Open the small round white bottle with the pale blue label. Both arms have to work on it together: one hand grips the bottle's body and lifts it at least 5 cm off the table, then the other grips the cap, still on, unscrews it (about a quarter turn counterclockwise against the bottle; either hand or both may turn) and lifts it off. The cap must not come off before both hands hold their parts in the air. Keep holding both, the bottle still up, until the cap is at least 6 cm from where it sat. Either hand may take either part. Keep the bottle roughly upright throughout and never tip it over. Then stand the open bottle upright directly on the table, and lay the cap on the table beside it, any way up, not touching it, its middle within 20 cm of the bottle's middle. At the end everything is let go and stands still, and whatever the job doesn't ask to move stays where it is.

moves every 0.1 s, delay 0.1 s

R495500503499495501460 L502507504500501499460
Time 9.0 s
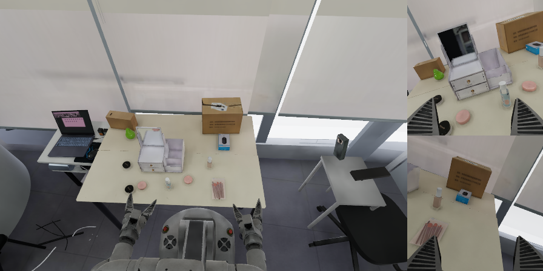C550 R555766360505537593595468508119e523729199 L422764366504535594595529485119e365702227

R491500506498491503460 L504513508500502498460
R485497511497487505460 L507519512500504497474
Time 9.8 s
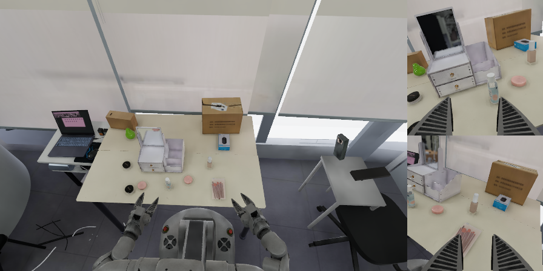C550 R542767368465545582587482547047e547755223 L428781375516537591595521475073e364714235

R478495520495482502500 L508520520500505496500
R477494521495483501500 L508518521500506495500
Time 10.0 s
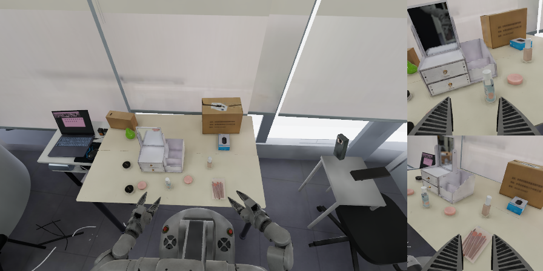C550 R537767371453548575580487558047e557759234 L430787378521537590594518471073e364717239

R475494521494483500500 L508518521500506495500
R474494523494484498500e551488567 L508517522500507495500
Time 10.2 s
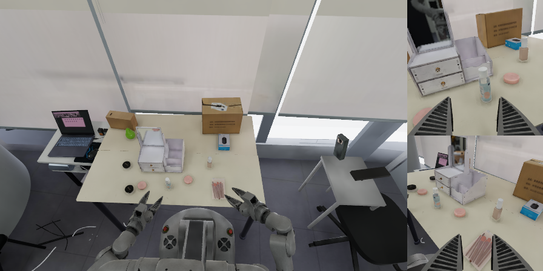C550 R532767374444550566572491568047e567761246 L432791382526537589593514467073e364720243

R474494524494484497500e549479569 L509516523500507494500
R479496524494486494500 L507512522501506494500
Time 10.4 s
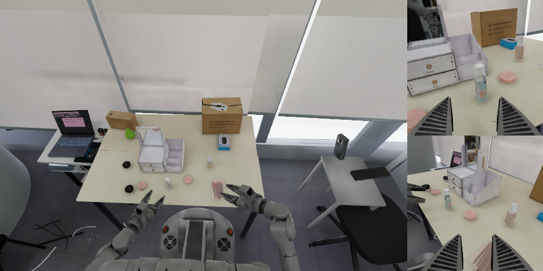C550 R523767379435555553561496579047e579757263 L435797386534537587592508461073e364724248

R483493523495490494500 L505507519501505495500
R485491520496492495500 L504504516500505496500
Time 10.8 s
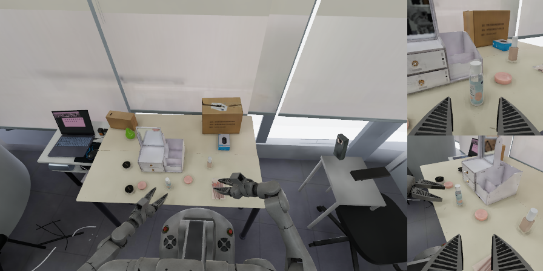C550 R517767385433562541551499586047e587751281 L437800391541536584589503455073e364727254

R493498510498497496500 L503500505
R494495511498498496500 L502500505500502498500
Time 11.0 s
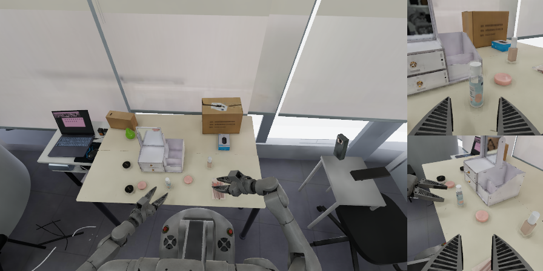C550 R515767387433564538549499587047e590747285 L437800392542535584589503454073e364728255

R495494510499498497500 L502500504
R495494507 L501500504
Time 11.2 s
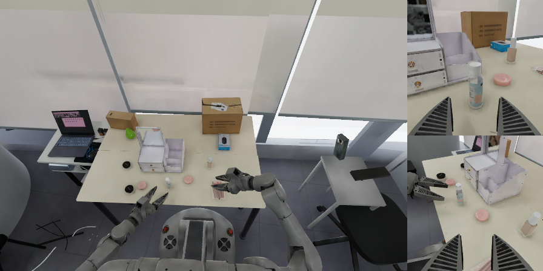C550 R514767388434566536547499588047e590745290 L438801393543535583588502453073e364728255

R496496505499499499500e507487512 L502500503
R495498503499499498500e508486511 L501500503500501499500
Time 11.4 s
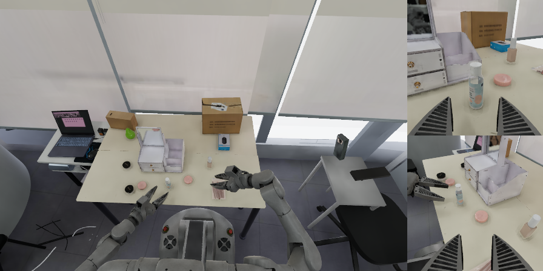C550 R512766389434567535546500589047e591743293 L438801393544535583588502453073e364729256

R500497507500499498500 L501500502
R497497505499499499500 L501499503500501499500
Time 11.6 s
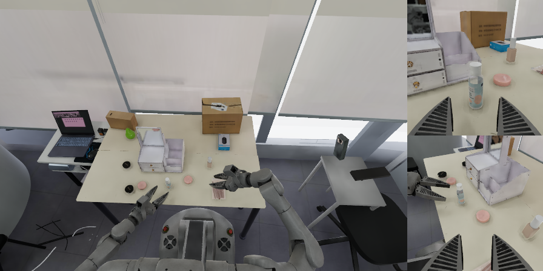C550 R512766390435568533545500589047e592741295 L438801394544535583588501452073e364729257

R496497504499498499500 L502500502
R497497502 L501500502
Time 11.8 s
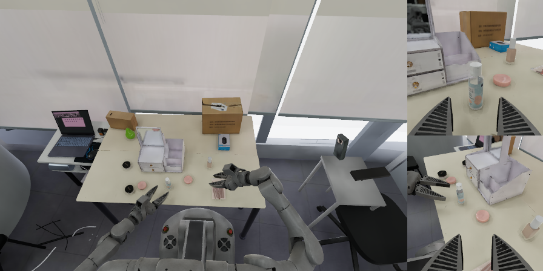C550 R511766391435569532545500590047e592740296 L438801394545535582588501452073e364729257

R500496503
hold
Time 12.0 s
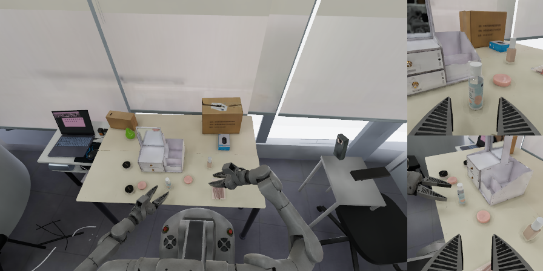C550 R511766391435569532544500590047e592739298 L438801394545535582588501452073e364729257

hold
hold
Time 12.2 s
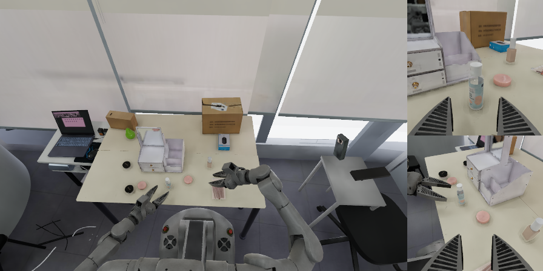C550 R511765391435569532544500590047e592739298 L438801394545535582588501452073e364730257

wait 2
R490500500500497497496 L507504512
R481500501499493493500 L514509525500501499500
R486493506500495495500 L508504525
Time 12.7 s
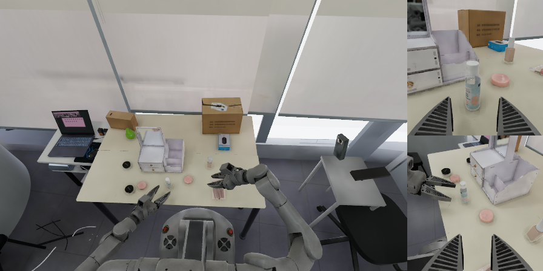C550 R507768390436572527540501592045e592738301 L441803396546535582587499451073e365732260

R482487510501494493500 L506501524
R471495505499490489500e486467548 L510506523
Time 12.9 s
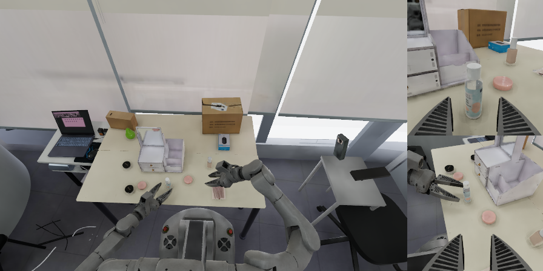C550 R504768390438575524536500593044e590734308 L443804401546534582587499451073e367735264

R478485511502493492500e490468539 L506503518
R478480515502494491500 L503500514501500500494
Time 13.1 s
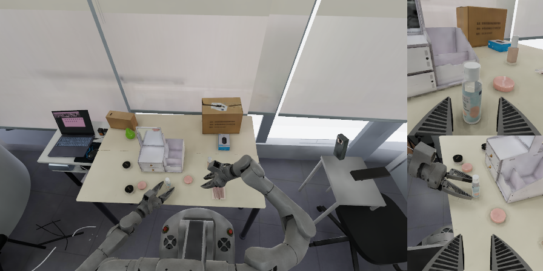C550 R498769390443580518529500596044e588729316 L445806404546534582587499451073e368738267

R469492507499491487500 L504504511501500500494
R476485510501494492500 L502502508500500501488
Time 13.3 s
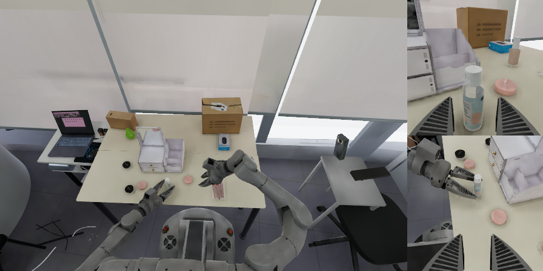C550 R492769391451586511522500598044e583722326 L447807407547534582587499451067e370739269

R476484510501495492500e475462532 L500499504500500501488
R472496505499493486500e462452537 L499499501500500500488
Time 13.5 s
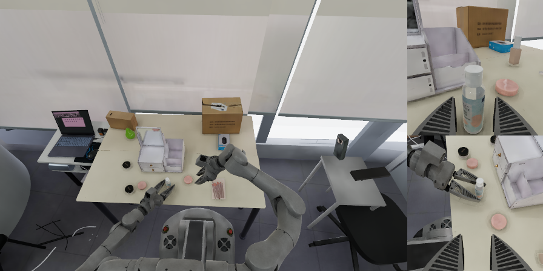C550 R489768392454588510519500598044e578717332 L447807408547534582587499451058e370740269

R468487510501493484500 L499499501500500500488
R470486507500494485500 L499499501500500500488
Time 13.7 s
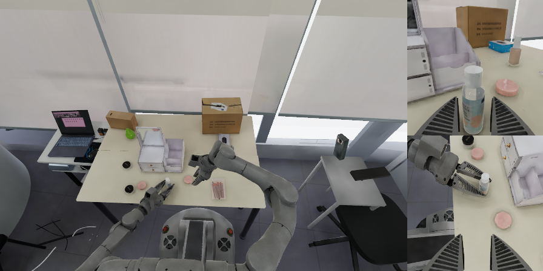C550 R485769392464593505515500599044e571708339 L447807408547534582587499451048e370740269

R478490506501496490500 L499500500501500500488
R481492505501498491500 L499500500500500500488
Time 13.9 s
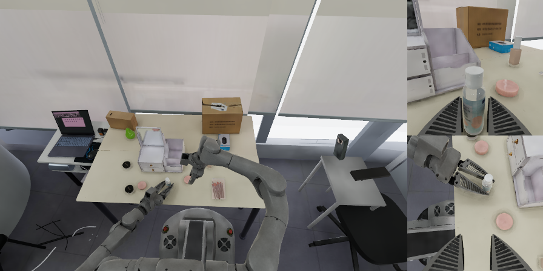C550 R480768393473596503511500599044e561701344 L447806408547534582587499451038e370740269

R485498502500498489500e462466509 L500501500500500500488
R484496502501498490500e463465506 L501501499500500500488
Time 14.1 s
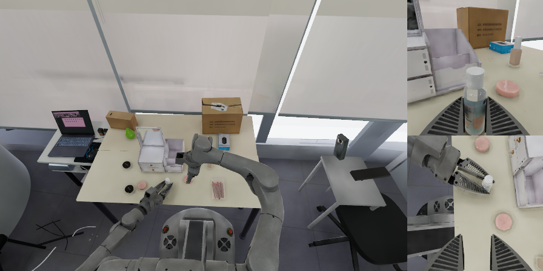C550 R478769393480598501510501599044e554695347 L447806408547533582587499451033e370740269

R485492505502498493500 L500501499500500500488
R490495502501498497500 L500501499500500500488
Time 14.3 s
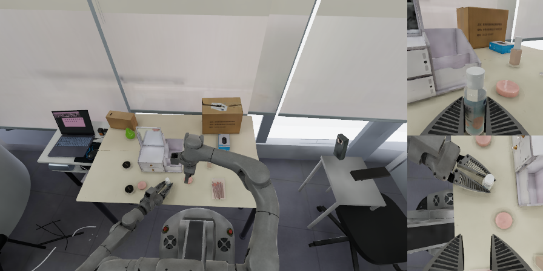C550 R475768394487599501509500600044e548689348 L447806408547534582587499451031e370740269

R492498499500499497500 L500501499500500500494
R494500499499500495500e479482499 L500501500500500500494
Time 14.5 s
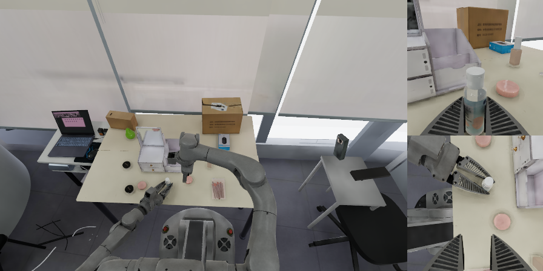C550 R474767395489599501508499600044e544687348 L447806408547533582587499451031e370740269

R492499500500499495500e476479498 L500501500500500500494
R490495504502499495500 L500500500500500501504
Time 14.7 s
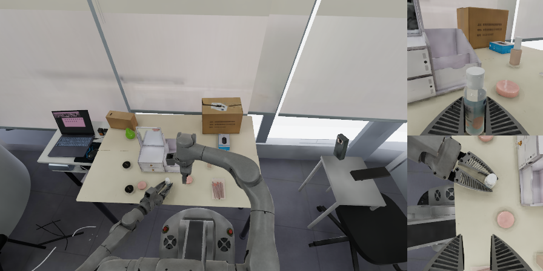C550 R473769394493600500509501600044e540684348 L447806408547533582587499451031e370740269

R491498501501499495500 L500500500
R491499499500499496500
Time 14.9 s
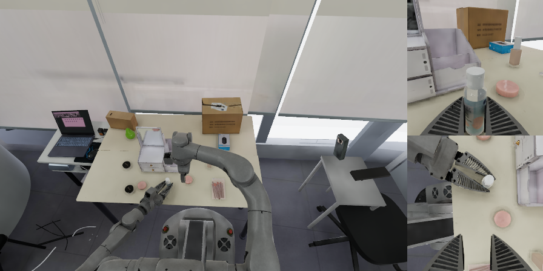C550 R472768395497600500508500600044e535682348 L447806408547533582587499451031e370740269

R495499501e486490497
R497499500e494491498
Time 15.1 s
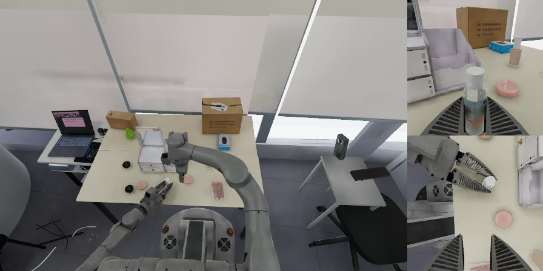C550 R471768394499600500508500600044e532681347 L447806408547534582587499451031e370740269

R497497502
R498499500
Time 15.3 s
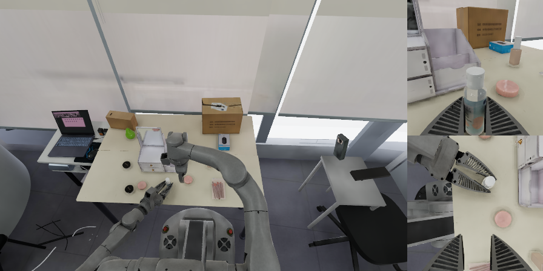C550 R471768395500600500508500600044e531679347 L447806408547534582587500451031e370740269

hold
hold
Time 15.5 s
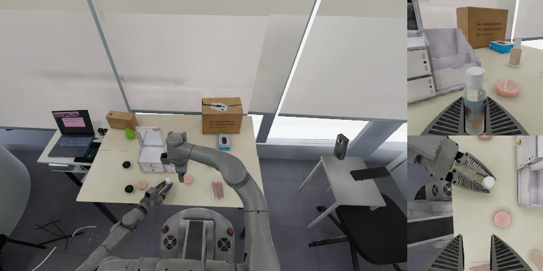C550 R471768395500600501508499600044e531679347 L447806408546534582587500451031e370740269

hold
hold
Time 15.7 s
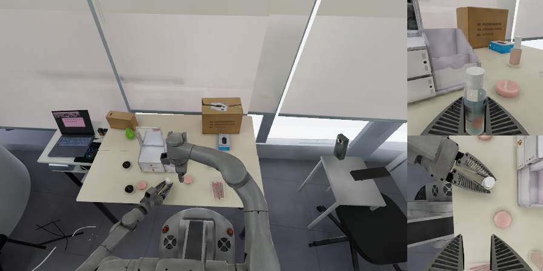C550 R470768395500600501508499600044e531679347 L447806408546534582587500451031e370740269

L505494498
L510487496
L521482493
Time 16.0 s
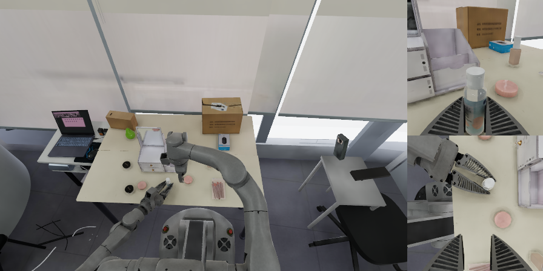C550 R470768395500600501508499600044e531679347 L448805408546534582587500451031e370740269

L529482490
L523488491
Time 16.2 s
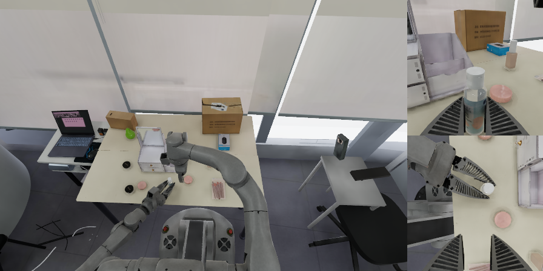C550 R470768395500600501508499600044e531679347 L452802406546534582587501451027e370740268

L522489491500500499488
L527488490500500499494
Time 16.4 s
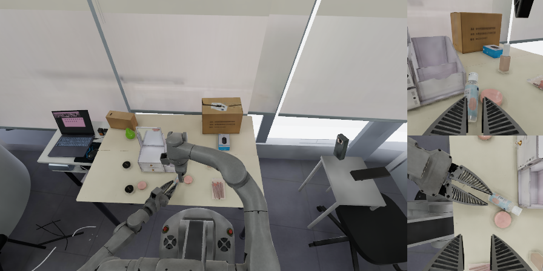C550 R470768395500600501508499600044e531679347 L458799404546534582587500451016e370740268

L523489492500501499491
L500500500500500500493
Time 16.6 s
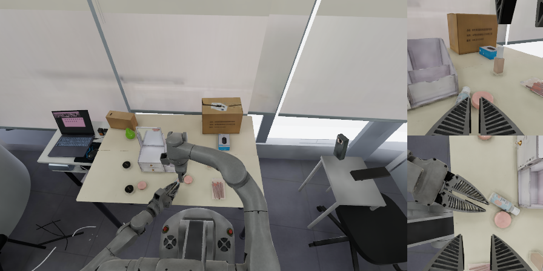C550 R470768395500600501508499600044e531679347 L462797402546534582587500451012e371741267

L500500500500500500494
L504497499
